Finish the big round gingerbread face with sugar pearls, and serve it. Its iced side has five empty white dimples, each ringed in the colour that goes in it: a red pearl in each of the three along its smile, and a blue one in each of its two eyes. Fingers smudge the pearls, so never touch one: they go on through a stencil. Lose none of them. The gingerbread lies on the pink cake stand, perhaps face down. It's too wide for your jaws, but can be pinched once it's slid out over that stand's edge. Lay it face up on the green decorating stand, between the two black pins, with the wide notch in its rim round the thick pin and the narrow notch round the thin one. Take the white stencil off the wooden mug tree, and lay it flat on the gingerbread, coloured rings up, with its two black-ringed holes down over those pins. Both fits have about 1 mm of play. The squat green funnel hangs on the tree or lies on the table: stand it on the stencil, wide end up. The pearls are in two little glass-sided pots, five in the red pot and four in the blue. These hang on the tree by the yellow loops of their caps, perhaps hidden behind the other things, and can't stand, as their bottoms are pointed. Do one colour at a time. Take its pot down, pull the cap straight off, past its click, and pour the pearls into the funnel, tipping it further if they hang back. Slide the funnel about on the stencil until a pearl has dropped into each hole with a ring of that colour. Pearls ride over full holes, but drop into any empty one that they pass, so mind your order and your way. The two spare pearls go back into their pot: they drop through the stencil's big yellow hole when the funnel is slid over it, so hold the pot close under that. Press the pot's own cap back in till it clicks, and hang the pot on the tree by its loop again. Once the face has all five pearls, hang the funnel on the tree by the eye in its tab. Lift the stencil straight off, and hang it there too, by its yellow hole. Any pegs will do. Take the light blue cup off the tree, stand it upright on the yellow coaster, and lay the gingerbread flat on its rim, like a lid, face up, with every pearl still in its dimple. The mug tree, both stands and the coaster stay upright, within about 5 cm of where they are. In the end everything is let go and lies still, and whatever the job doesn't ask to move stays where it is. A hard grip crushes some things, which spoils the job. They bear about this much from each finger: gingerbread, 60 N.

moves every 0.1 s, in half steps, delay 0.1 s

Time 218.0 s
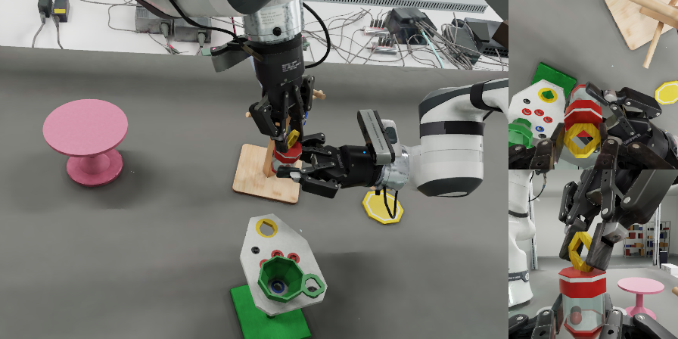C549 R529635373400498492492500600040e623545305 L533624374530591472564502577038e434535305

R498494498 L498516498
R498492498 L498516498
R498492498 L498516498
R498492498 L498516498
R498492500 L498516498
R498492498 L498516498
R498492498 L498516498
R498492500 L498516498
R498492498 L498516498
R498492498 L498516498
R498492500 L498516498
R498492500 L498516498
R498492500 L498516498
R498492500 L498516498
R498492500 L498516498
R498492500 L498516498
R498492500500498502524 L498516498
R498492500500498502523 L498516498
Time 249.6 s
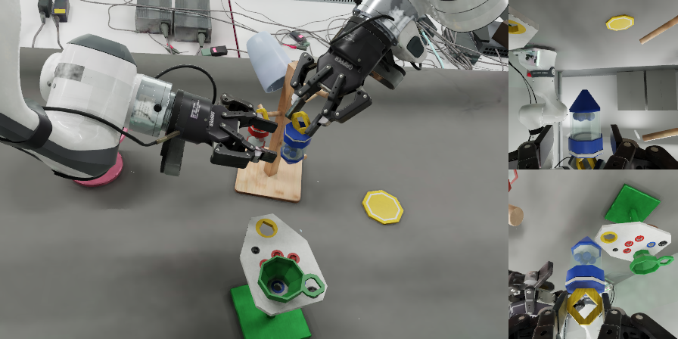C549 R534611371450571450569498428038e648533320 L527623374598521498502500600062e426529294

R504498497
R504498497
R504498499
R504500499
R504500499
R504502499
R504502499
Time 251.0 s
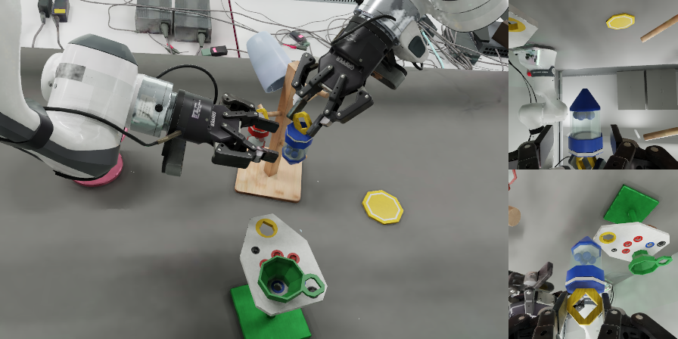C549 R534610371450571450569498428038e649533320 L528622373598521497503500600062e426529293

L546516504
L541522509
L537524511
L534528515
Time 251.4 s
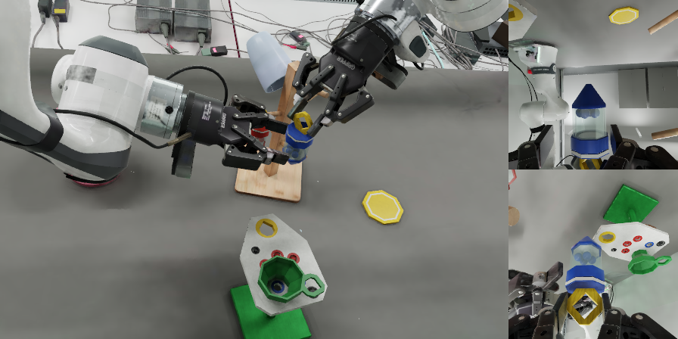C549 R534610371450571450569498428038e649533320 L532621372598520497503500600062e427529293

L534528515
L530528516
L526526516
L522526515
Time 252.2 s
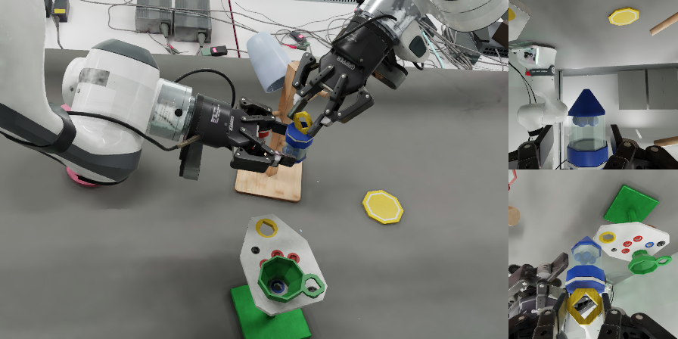C549 R534610371450571450569498428038e649533320 L535622372598521497503500600062e428530295

L507508507
L502502502500500502460
L498496500500500502460
L497494496500500500460
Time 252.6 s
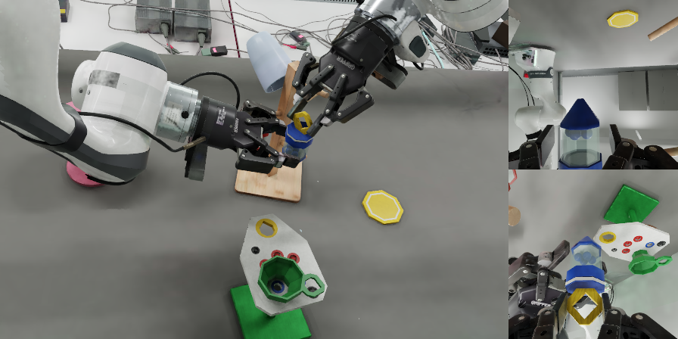C549 R534610371450571450569498428038e649533320 L537625374598521497503500600061e430531298

L497494496500500500460
L497494496500500500460
L497494496500500500460
L497494496500500500460
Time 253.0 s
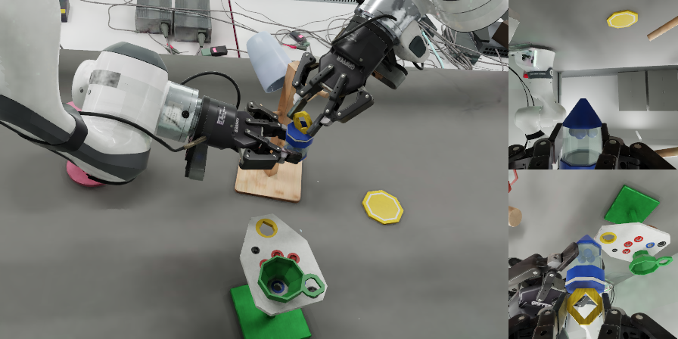C549 R534610371450571451569499428038e649533320 L537625374598521497503500600041e430531298

L497494496
L497494496
L497494496
L497494496
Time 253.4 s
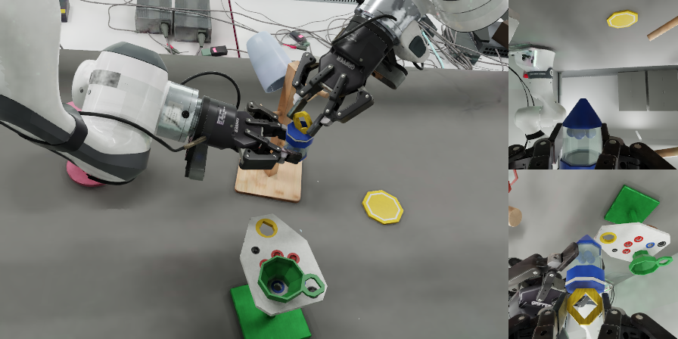C549 R534610371450571451569499428038e649533320 L537625374598521497503500600041e430531298

L497494496
L497494496
L497494496
L497494496
L496496497
L498496498
R502496502
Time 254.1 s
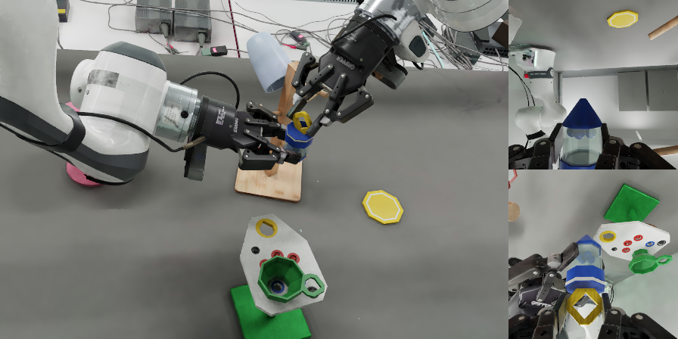C549 R534610371450571450569499428038e649533320 L537625373598521497503500600041e429531297

R502490502
R502482502
R502476502
R502466502
R502460502 L500504500
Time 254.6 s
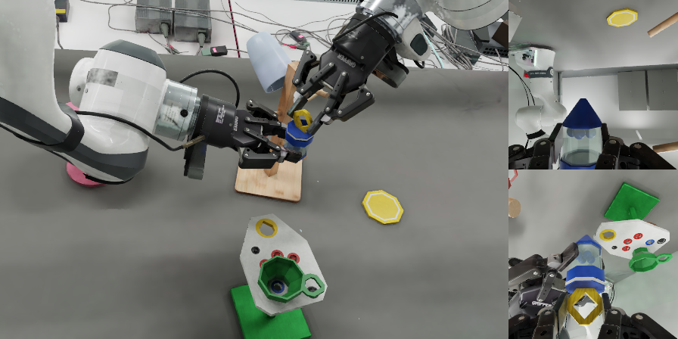C549 R534609371449571451569499427038e650532320 L537623373598521497503499600041e429530297

R502458502 L500508500
R500456502 L498512500
R499454504 L498516500
R501454504 L498514502
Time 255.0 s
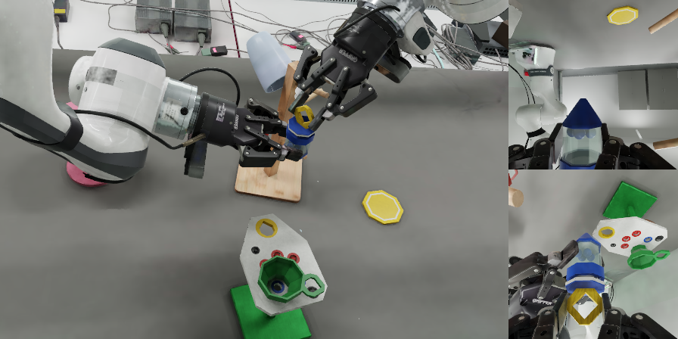C549 R534606370450571450569498427038e650532320 L537623373598521497503500600041e429530296

R503460506 L501510506
R503466504 L503504508
R501474504 L503502510
R501482506 L503502510
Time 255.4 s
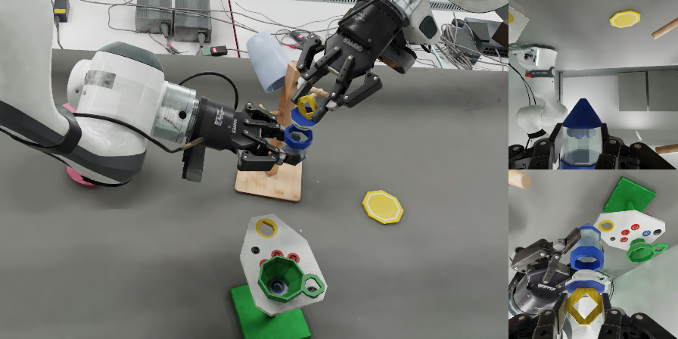C549 R534601370449571450569498427038e652532319 L537624372598521497503501600041e429530296

R501486506 L503502510
R501488506 L505502509
R501490506 L505502507
R501490506 L503502504
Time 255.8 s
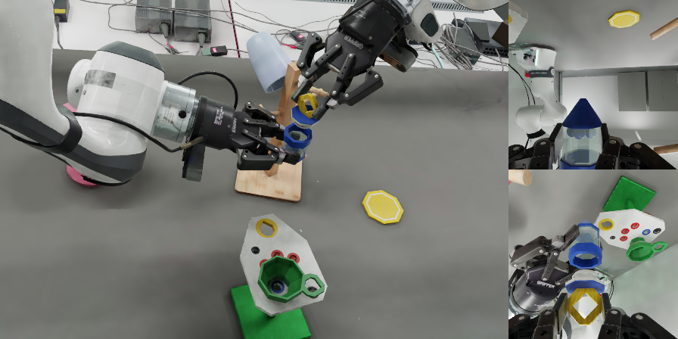C549 R534601370449571450569498427038e652532319 L537624373598521497503501600041e429530296

R501490506 L504500503
R499494504 L502500500
hold
hold
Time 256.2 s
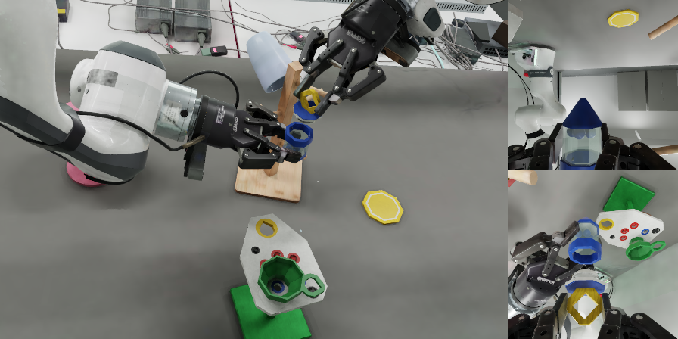C549 R534599371450571450569498428038e652532319 L537624374598521497503501600041e429531297

R498504500
R498504500
R498504500
R498504500
R498504500
R498504500
R498504500
R498504502
hold
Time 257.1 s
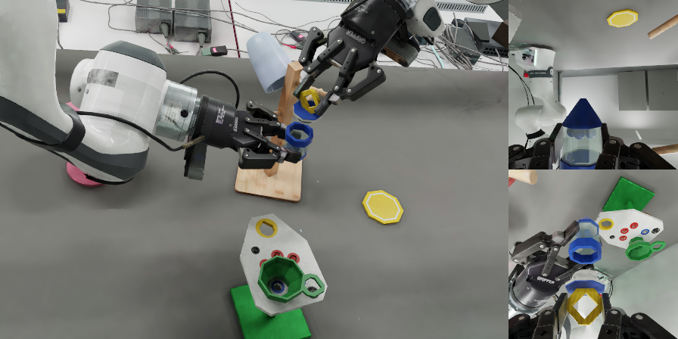C549 R534599371450571450569498428038e652532319 L537624374598521497503500600041e429531297

hold
hold
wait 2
R513496490 L500500486502508500490
R527496477500502502490 L500502472504514501490
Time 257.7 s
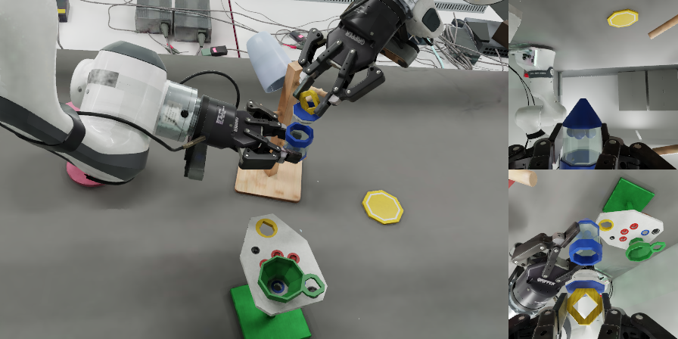C549 R534600371450571450569498428038e652532319 L537624373598521497503500600041e429531297

R559496453500504502490 L503502450508528501490
R588496429499506504490 L505500432512538502490
R611522410497508504490 L505500416516548500490
R623546395497508506490 L508502406520556501490
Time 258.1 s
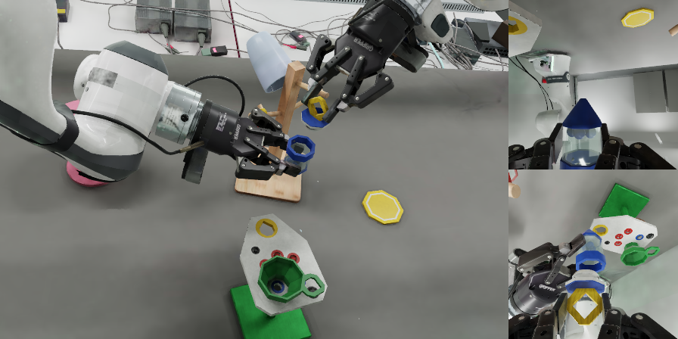C549 R540601368451573452568498427038e657530318 L537626365596524484517496598041e429531297

R616582396495508507490 L511504403522562501490
R606610401497506506490 L513508403522566501490
R593628409499504506490 L516510409522566499490
R581636418501502506490 L517512415523564497490
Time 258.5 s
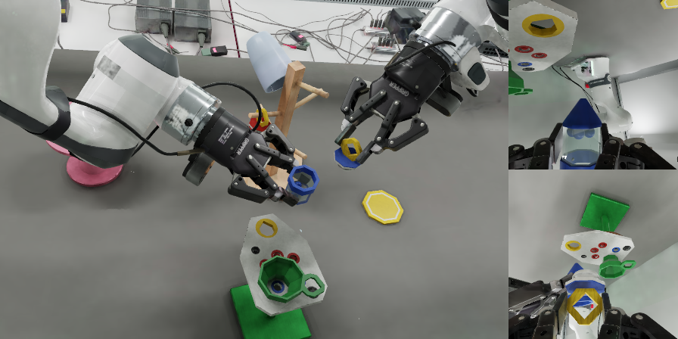C549 R554613358449571452564495424038e673527314 L538626350586530459547485587041e430531298

R570638426501500508490 L516512438531548494490
R557636433500502512490 L512512455538534489490
R550636438500502512490 L504510470542520485490
R547640446503504510490 L496510481546510484490
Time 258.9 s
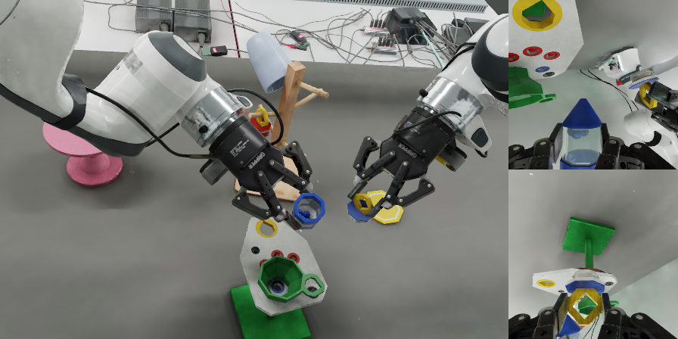C549 R565635349449572453564495423038e677527313 L540628340576535445565469569041e432532299

R547646452503504508490 L490508483551504482490
R546654458503504506490 L487502478553502481490
R545656462 L485494476551498480490
R545656467 L485492474551496480490
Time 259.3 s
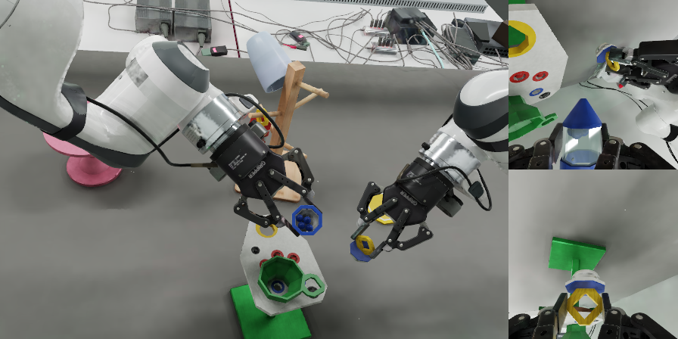C549 R571655342445569453563497422038e670528314 L541631340577541451564446555041e432531296

R538638475 L485490476549496480490
R531618478504502501490 L485492476547496482490
R521590481 L485492478540496485490
R512572485 L486490480532496488490
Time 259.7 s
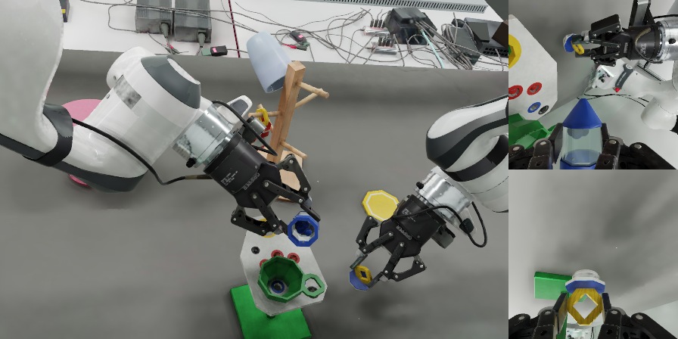C549 R577675339445570454562497422038e654531316 L540632338581544462557428540041e430528289

R503558490e445524519 L488488484521496491490
R499554492e451524520 L491486489511496495490
R497540494 L493486491504496497490
R500526498501504504490 L495484493
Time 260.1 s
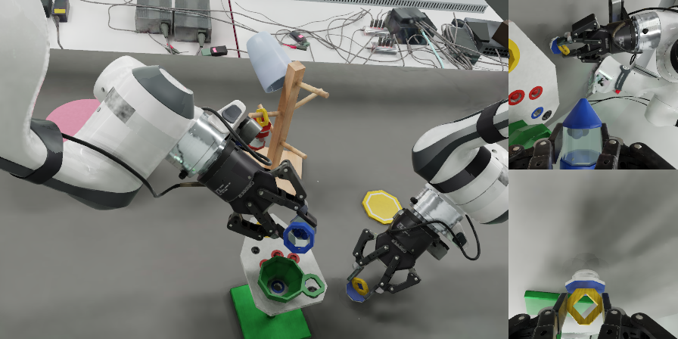C549 R577683338446570454563497422038e646534318 L539633336583545466554422532041e429527285

R502514498501504506490 L497484494
R503504496501504506490 L497484494
R503502496501502506490 L495486491
R503502494501502506490 L495490493
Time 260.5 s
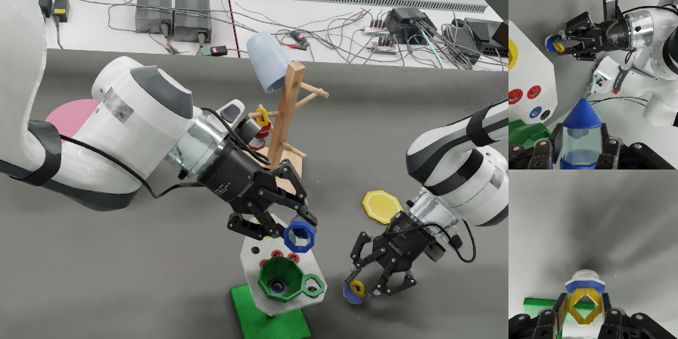C549 R577686338446571454563497422038e642535319 L539632336584544467553422532041e428527284

R505502495501502506490 L497494496
R507502493
R509502493
R507500495 L501502504
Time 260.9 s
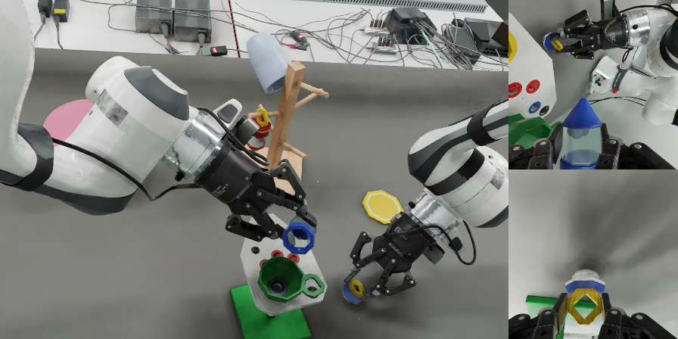C549 R577686338444570455562499421038e643535320 L538631335584544468553421532041e427526281

R503498496 L501502504
L504502503
L504502501
L504502501
L504502503
L504502503
L504502503
L504502503
L504502503
L504502503
L504502503
L504502503
L504502503
L502502502
hold
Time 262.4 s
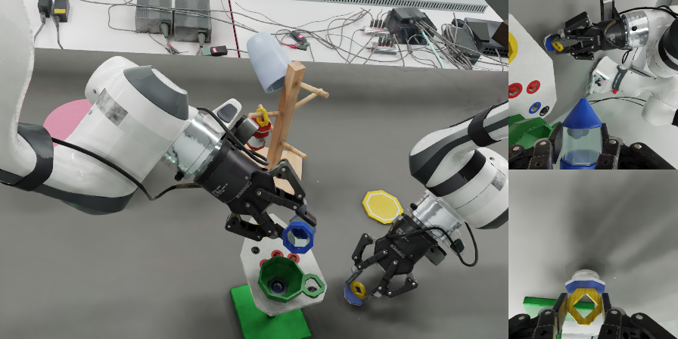C549 R578686338444569455562499422038e643535320 L538631335584544469553421532041e427526281

hold
hold
hold
hold
